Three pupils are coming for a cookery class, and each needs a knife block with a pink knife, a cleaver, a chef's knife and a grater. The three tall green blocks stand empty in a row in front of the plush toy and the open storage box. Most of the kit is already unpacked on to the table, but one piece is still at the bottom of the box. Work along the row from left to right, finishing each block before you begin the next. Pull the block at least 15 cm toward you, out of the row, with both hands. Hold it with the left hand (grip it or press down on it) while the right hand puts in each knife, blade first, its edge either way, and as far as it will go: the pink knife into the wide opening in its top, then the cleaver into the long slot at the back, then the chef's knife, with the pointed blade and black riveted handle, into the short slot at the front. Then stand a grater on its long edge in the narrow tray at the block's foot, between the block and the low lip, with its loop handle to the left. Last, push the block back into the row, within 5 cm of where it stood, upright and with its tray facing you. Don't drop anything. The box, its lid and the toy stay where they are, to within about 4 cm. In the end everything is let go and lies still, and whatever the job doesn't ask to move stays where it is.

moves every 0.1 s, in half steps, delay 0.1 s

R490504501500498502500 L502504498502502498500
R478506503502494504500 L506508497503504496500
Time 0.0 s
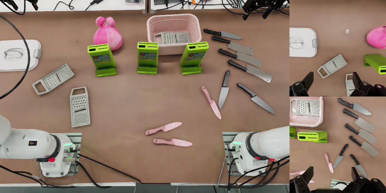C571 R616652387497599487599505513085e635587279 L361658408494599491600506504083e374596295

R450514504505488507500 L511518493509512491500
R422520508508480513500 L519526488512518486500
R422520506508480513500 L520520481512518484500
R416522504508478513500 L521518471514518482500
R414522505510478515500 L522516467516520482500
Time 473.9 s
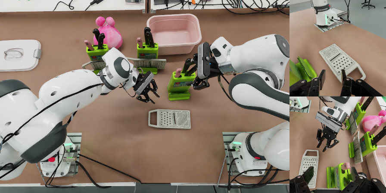C571 R547671334446582516503483599084e657592235 L513724317562565456436508423036e425604267

R550462498497486525500 L492522487513530510500
R552470498495484527500 L492528485516534512500
R561474506496484529500 L490532481516538512500e542532479
R544476497495486525500 L495532493513530510500e542532481
R540486497495486525500 L495538495516532512500
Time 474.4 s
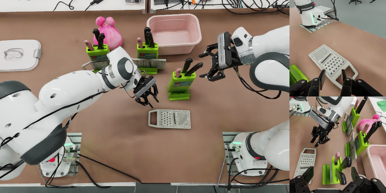C571 R560670342438577513502485599084e663593235 L511724311553568449425508434036e426604266

R538494497495484527500 L493544493516534514500
R547504504494484529500 L493544489518540514500
R530498496495486525500 L496538497516532512500
R526510499493486525500 L496540497515532510500
R520522500493486525500 L493542495516534512500
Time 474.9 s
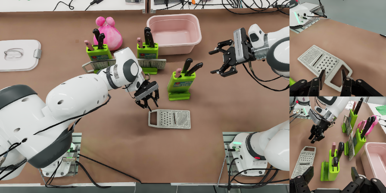C571 R572674347430571508499488599084e668594238 L510727306541572444415508448036e429607264

R525536507491486525500 L491544491516538512500
R515528504493488521500 L496540497513532510500
R511536507492488519500 L498542498513534510500
R507544507492488519500 L496544497513536510500
R511554511491488521500 L495546495516540512500
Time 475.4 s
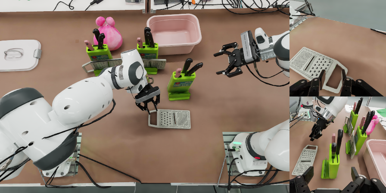C571 R580684349424565502497493600084e669593245 L508730302529575441407506463036e432609263

R505540509492490517500 L498540500513532510500
R506542513492492517500 L498544500515538510500
R502538514492492517500 L496546499515542510500
R500532514492492517500 L496546500513540510500
R498526514494492517500 L498556502513540510500
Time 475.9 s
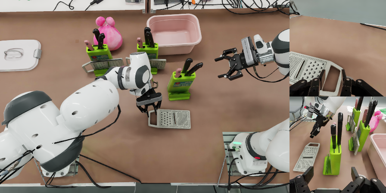C571 R586696350421561497495499600084e666590254 L508734298517578440402505479036e435613262

R492516513496492515500 L499564504513538510500
R483504512500494514500 L499562508513532508500e539548505
R477492509501494512500 L500560514511526509500e533544510
R475482507501494512500 L500554520509520507500
R472476505503494512500 L501548526508516503500
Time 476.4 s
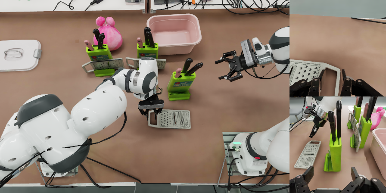C571 R588701351421561494494502600084e662588261 L507741295506579440400501492036e439617262

R472472505504496514500 L501546528510514503500
R474474505504496514500 L501546526510512503500
R474474503504496514500 L505546524510512503500
R478480505501496510500 L505546522510512503500e518526516
R486488504501498506500 L507544523510510503500e516524518
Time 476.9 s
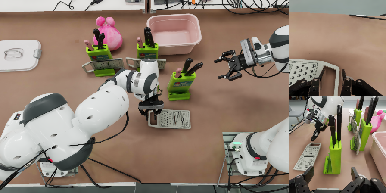C571 R586698352418557493492500600084e662588262 L506745296504580440400501494036e441619263

R492494503 L505536524508510503500
L505526524508508501500
L505520524508508501500
L505520522508508501500
L506520519508508501500
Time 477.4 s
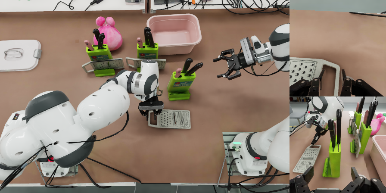C571 R585698352417556493492500600084e661588262 L507746297504581441400501495036e441620265

L506518517506508501500
L504518514504506501500
L501514510
L499508506
hold
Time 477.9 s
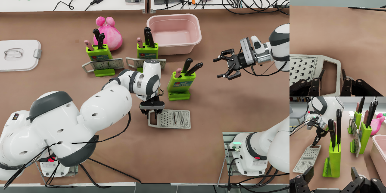C571 R585698352417556493492500600084e661588262 L507749299501582443400500499036e442622265

L500496498
L500492498
L500492496
L498494496
L498494496
L498494496
L498494496
L498494496
L498494496
L498494496
L498494498
L498494498
L498494498
L498496498
L498496498
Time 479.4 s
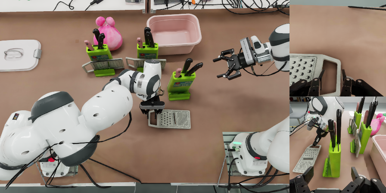C571 R585698352417556493492500600084e661588262 L507749299501582443400500499036e443622265

hold
hold
L496500499
hold
hold
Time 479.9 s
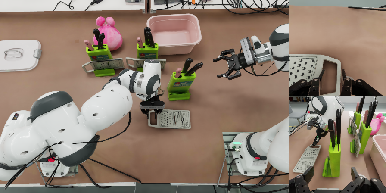C571 R585698352417556493492500600084e661588262 L507748299501582442400500498036e443622265

hold
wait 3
L496502500502502500500
L490502501502504502500
L488502501
L486502500502506500500
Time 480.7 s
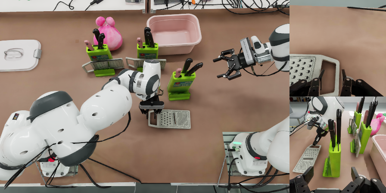C571 R585698352417556493492500600084e661588262 L506749299500582443400499499036e442621266

L482500500502506500500e489486509
L484500500502506498500e487484512
L492500499
hold
L502508500
